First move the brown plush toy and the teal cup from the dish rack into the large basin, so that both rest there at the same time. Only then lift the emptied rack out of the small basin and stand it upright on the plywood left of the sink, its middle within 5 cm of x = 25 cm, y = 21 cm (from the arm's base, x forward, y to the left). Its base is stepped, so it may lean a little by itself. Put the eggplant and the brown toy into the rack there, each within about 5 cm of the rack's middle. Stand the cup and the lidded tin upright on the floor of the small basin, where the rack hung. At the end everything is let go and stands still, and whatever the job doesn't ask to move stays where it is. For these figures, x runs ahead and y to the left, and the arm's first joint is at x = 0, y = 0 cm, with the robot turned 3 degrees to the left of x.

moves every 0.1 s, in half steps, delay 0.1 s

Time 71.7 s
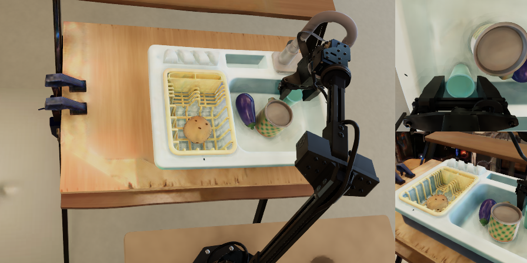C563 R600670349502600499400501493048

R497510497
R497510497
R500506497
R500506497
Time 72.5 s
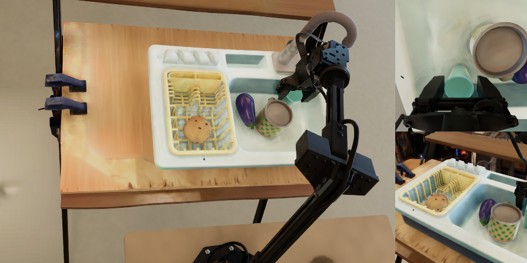C563 R600671348500600498400500493049

hold
R499480502500508500500
R499460502501518498500
R483450496503526497500
R469446493503526497500
R457458486505538497500
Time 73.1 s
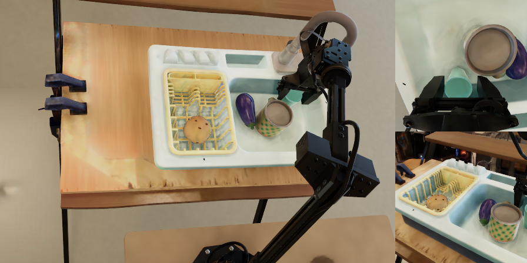C563 R598667347499600496400499506049

R449480480503552497500
R424490464500560497500
R400492455503566497500
R383490447504566495500
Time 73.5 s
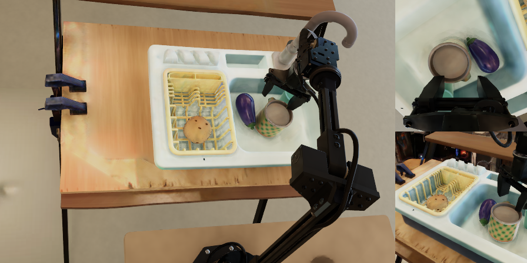C563 R588664343499600496409500541049

R380488445504568495500
R395490452504558495500
R409490457504548495500
R435492469503536497500
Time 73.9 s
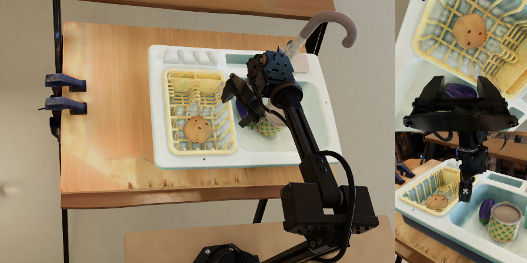C563 R561664331498600497446502584049

R450492476503526497500
R470500486504518495500
R482508493505508497500
R494516498
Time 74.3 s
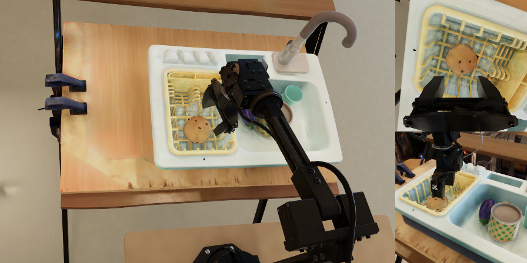C563 R552664327499600497462502592049

R501520498
R503514500
R503504500
hold
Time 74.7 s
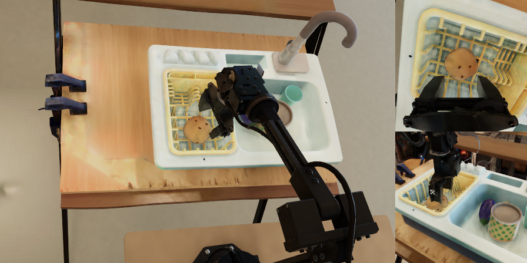C563 R551667327498600499462500593049

hold
hold
hold
hold
hold
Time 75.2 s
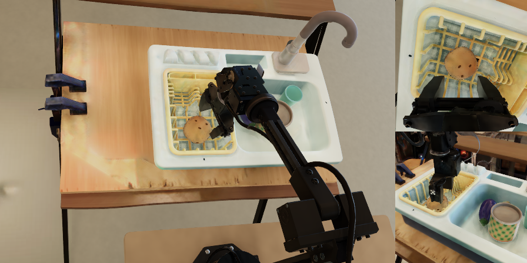C563 R551667327499600499463500593049

hold
R503516503500502500500
R507530503
R510540500
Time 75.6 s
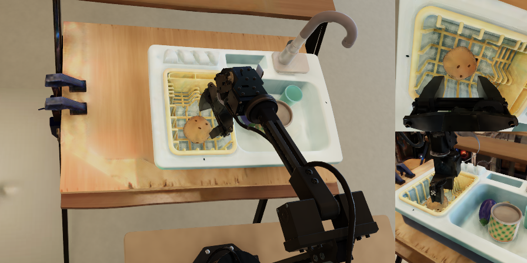C563 R551667327499600501463499593049

R507544498496502499500
R507538498
R507530498
R503516500
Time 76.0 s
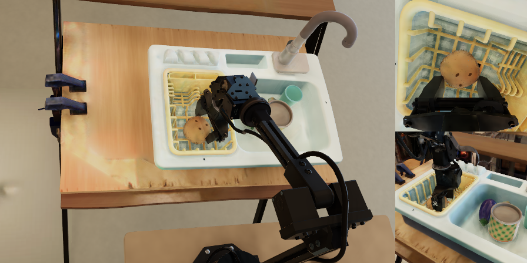C563 R552675327499600500463499593049

R497502500499500502500
R497500500500500500489
R500500500500500500489
R502500501499500502493
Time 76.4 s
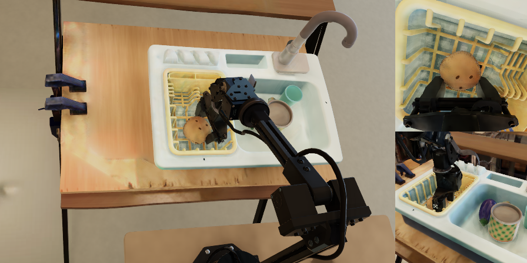C563 R552676327500600500463500593044

hold
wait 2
R500482500500500500506
R500464500
R499444502
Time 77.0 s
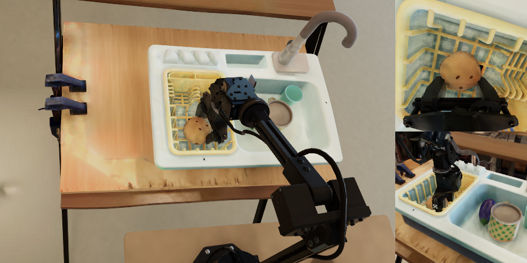C563 R552676326500600498463502593043

R499428504
R499440507
R498458506
R499478504
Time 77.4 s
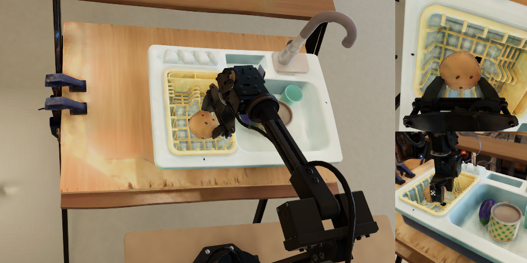C563 R552667326500600497464503593043

R499486504
R499492502
R499492502
R497492503
R497492503
R499494502
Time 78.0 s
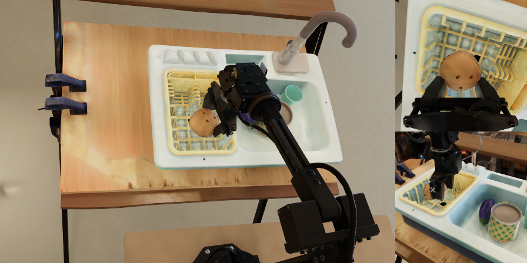C563 R552665326500600498464502593043

R499496502
hold
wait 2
R507484501
R516470500497502500500
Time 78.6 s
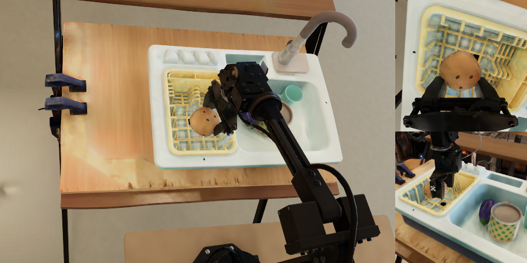C563 R552664327500600498464502593043

R526472503500482500500
R532486502502462501500
R548496500500446500500
R563498502500434500500
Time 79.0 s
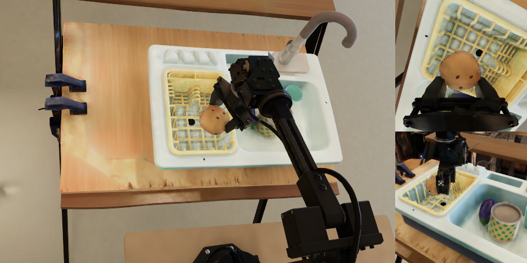C563 R557659327500600498444502583043

R573500502499430502500
R578502501499426502500
R581502501499424502500
R580504503500426503500
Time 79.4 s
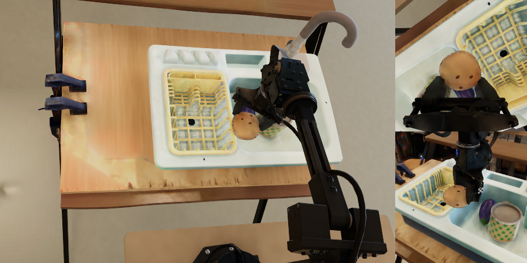C563 R569659327501600497410502544043

R580504503500424503500
R578506501499426502500
R568508501499432502500
R557508499497436503500
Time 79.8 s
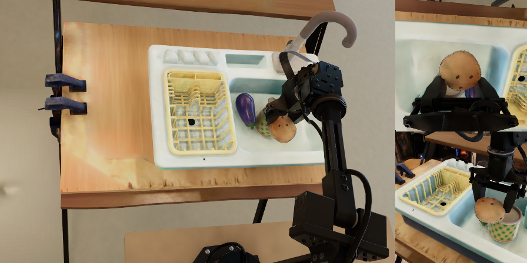C563 R585658328502600499401501484043

R543508501497430503500
R537510502497424503500
R541520500500446503500
R548528500500474503500
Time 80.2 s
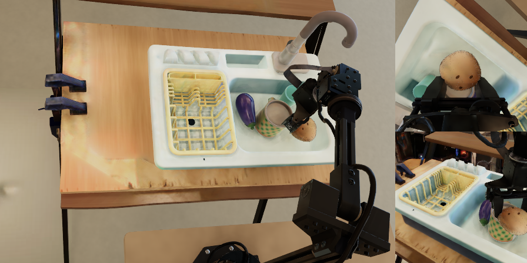C563 R595659328501600498428500430042

R545556498499490502500
R538584500
R521582496
R503574490493502505500
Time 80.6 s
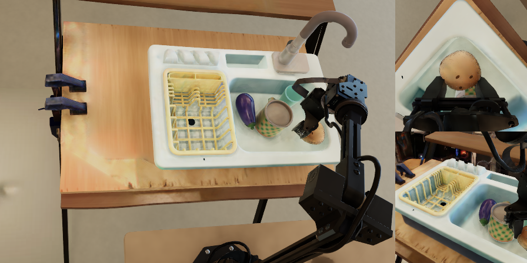C563 R604668330503600501435503424042

R499554492496502505500
R498540493
R499524494497502503514
R499516494497500503508
